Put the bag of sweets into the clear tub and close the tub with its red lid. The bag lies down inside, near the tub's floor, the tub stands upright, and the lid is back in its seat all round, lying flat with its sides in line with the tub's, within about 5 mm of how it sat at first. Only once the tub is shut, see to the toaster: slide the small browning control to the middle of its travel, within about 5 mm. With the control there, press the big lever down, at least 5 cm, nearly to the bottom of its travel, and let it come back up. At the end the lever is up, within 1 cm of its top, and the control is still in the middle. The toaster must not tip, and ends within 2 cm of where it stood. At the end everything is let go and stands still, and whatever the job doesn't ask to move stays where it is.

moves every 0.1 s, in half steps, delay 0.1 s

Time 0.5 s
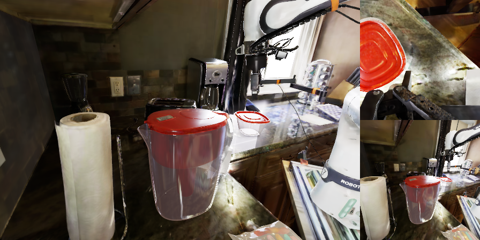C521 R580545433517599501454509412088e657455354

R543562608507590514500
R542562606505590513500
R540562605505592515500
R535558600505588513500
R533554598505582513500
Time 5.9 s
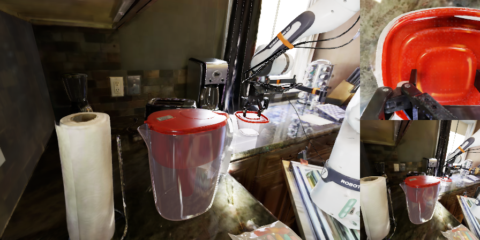C521 R595579469499600501400499492075e633451374

R502500500498500498475
R502500500498500498475
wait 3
R502484500
R502470500
R495442495
R486418491
R457420472502488500490
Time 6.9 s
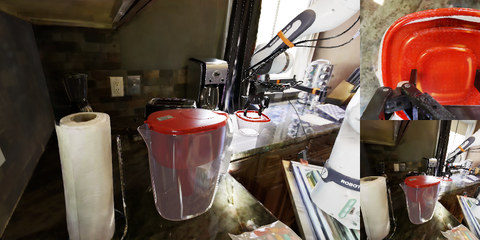C521 R595577469500600499400500491075e634451373

R434434455504478501490
R401460429502464500490
R379480409502454500490
R369494399502446498490
R368500394502444500490
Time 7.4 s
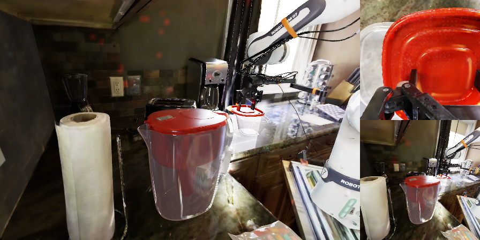C521 R580568459500600499404500473075e638451368

R383504408502450500490
R397506419502454502490
R424528444501468504490
R445550463499478504490
R467586484499488506490
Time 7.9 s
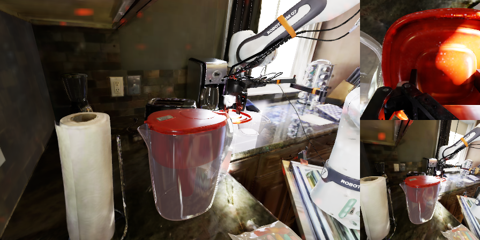C521 R560570442502600500416502446075e635451368

R478612497499494506490
R485614503
R489606504
R488586506
R488572508
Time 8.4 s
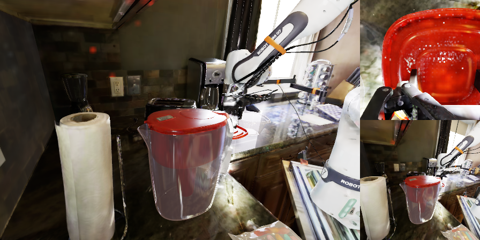C521 R558588440502600499418501443075e625451374

R486554507
R488542508
R488532506
R488526506503502505490
R488516506503502505490
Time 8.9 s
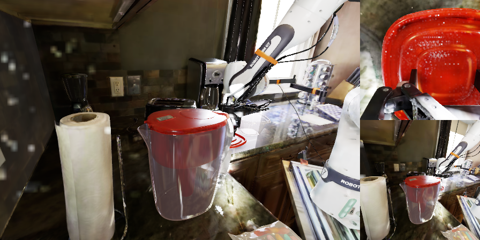C521 R558598441502600499418501443075e618453379

R489510504503502507490
R489504504501502506490
R491502504501502506490
R491500504
R491500504
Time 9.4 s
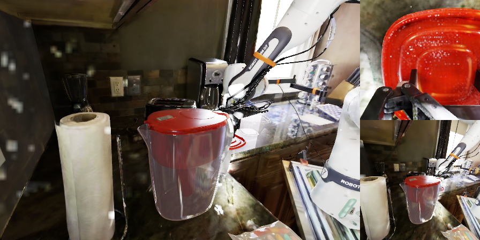C521 R558599441502600499418501443075e616453380

R493500505
R496502501
hold
hold
hold
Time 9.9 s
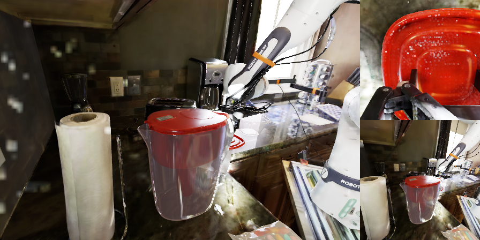C521 R557599441500600500418500443075e616453380

hold
hold
R500498500500500500514
R500498500500500500513
R500498500500500500513
